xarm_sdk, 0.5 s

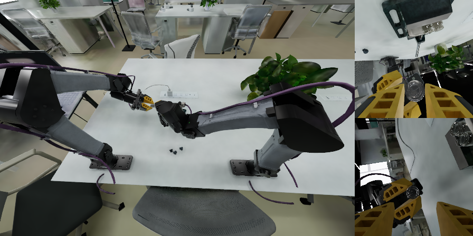R 241 115 152, 73 58 -35, -31 -17 -93, 46. L 276 170 138, -4 -88 -47, 94 -19 28, 20. Camera -79 2 554, 55 4 -83, 4 -100 -2
right.set_servo_cartesian([241.1, 114.9, 151.9, -110.5, 3.4, -52.7])
right.set_gripper_position(420)
left.set_servo_cartesian([276.0, 170.1, 137.6, 148.8, 56.9, 51.4])
left.set_gripper_position(185)

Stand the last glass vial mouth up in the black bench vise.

right.set_servo_cartesian([242.3, 115.4, 151.1, -110.7, 3.3, -52.4])
right.set_gripper_position(377)
left.set_servo_cartesian([271.9, 170.4, 137.4, 151.5, 58.1, 53.7])
left.set_gripper_position(142)
